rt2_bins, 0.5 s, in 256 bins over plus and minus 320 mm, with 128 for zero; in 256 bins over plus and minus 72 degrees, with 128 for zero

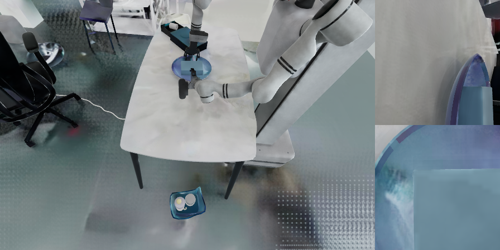R 416 -191 49, 8 2 -100, 99 12 9, 63. L 397 -9 51, 25 -84 -48, 9 -47 88, 64. Camera 352 754 700, 4 -55 -83, -99 -11 2

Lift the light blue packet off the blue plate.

0 127 137 124 128 128 128 0 128 128 128 128 128 128 0
